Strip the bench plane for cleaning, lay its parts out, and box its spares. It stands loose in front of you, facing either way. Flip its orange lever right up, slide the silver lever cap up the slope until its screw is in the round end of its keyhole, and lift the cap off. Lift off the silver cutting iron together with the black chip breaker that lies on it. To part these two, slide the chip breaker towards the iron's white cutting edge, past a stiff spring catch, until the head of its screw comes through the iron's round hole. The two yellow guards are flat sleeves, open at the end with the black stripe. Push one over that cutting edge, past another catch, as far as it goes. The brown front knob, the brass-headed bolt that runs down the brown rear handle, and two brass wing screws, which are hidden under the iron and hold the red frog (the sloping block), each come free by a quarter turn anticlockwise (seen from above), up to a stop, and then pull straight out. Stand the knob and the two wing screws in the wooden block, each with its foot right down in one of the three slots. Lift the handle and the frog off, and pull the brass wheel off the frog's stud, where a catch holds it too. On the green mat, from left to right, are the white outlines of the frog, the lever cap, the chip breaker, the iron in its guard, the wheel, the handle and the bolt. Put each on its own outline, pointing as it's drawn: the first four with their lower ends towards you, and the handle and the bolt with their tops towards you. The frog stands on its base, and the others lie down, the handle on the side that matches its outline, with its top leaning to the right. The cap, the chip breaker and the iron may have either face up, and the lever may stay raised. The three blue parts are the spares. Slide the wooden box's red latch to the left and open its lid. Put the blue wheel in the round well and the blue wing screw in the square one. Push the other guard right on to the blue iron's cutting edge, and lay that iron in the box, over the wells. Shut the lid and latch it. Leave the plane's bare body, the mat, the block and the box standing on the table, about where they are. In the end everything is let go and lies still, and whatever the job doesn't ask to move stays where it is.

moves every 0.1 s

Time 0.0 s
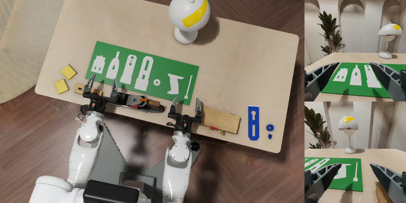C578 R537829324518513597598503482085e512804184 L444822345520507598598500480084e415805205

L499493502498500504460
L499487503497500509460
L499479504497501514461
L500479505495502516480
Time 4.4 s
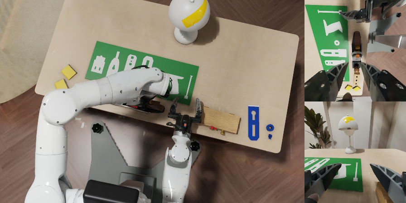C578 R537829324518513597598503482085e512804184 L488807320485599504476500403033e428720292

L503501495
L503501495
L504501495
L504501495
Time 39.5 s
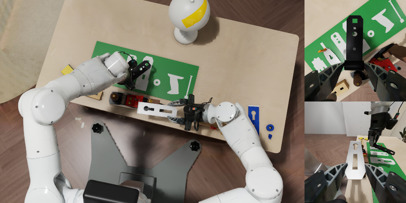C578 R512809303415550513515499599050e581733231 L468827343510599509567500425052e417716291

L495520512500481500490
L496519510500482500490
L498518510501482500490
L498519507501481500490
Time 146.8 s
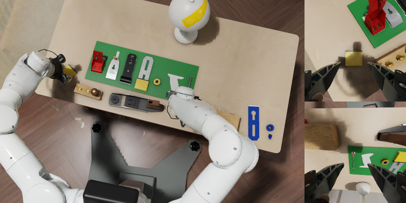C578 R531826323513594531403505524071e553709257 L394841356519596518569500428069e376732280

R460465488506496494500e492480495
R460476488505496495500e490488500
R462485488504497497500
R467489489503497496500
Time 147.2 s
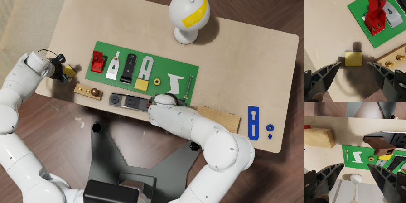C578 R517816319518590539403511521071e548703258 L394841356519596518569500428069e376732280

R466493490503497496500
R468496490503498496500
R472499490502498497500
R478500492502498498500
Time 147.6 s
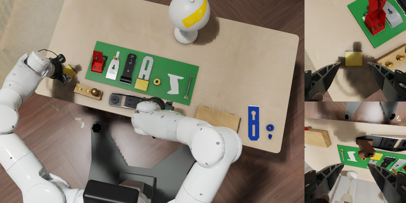C578 R505814316522587543403515519071e540702261 L394841356519596518569500428069e376732280

R483503493501498498500
R486506494501499498500
R489507495501499498500
R491506495
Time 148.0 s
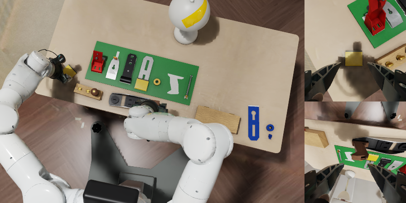C578 R500816315523586546403517518071e535703264 L394841356519596518569500428069e376732280

R493505496500499499500
R493504497
R493504498501500498500
R493504498
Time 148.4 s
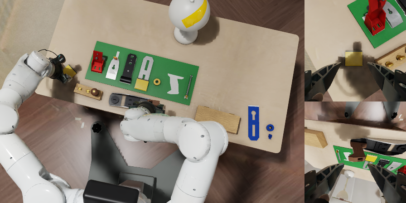C578 R497817314525585547403518518071e532705265 L394841356519596518569500428069e376732280

R495504497e498506504
R498502498e502505502
hold
hold
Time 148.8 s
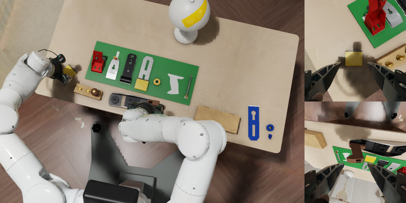C578 R496818314525585547403519518071e532706266 L394841356519596518569500428069e376732280

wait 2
R502506502
R503511505
R503511503500501500500
R502509502
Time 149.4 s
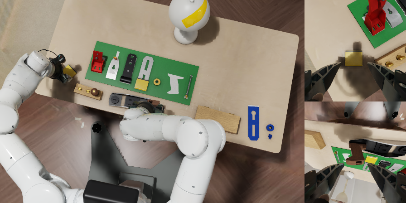C578 R497821315525585547403519519071e532708267 L394841356519596518569500428069e376732280

R502508503
R502507503
R502507503
R502508503
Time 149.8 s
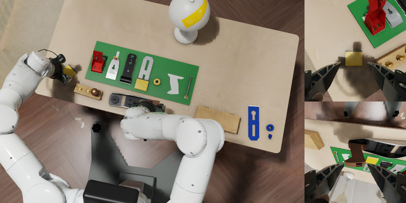C578 R498823317525585547404518519071e531710268 L394841356519596518569500428069e376732280

R502508503
R501505501
R500502500
hold
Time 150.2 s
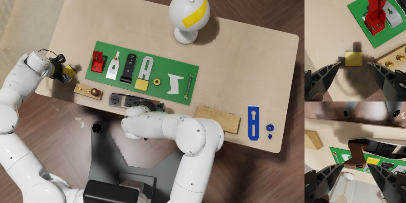C578 R498825317525585547404519519071e531711269 L394841356519596518569500428069e376732280

hold
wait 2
R500501500500500500472
R500501500500500500472
R500500500500500500483
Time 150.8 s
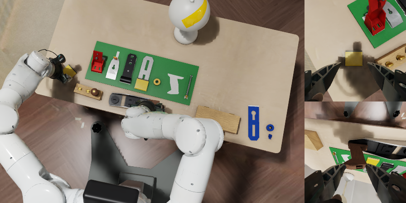C578 R498825317525585547404519519055e531711269 L394841356519596518569500428069e376732280

R500500500500500500488
R500500500500500500488
R500500500500500500488
R500496500
R500492500
R500485500
R500480500
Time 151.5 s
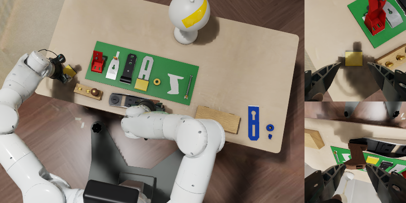C578 R498822317525585546403519518056e532709267 L394841356519596518569500428069e376732280

R500476500
R500473500
R500483501
R499493501
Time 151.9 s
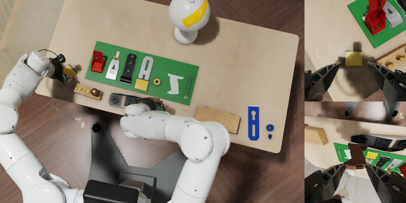C578 R498814317525585547403519518056e534704265 L394841356519596518569500428069e376732280

hold
hold
R500499499503510505490
R500499499506521511490
R499501499509531517490
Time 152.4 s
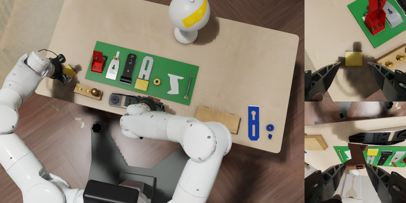C578 R499814317526584547409506540056e536707265 L394841356519596518569500428069e376732280

R499501499511537521490
R499501498511539523490
R498501499511539523490
R499502499511539523490
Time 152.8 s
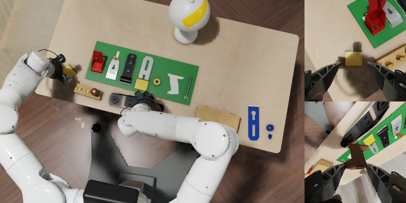C578 R498814317525585546447472580056e543715266 L394841356519596518569500428069e376732280

R497502498506522514490
R505496504510529513490e468461497
R506495504513539518490e477474498
R507496504516548523490e492491499
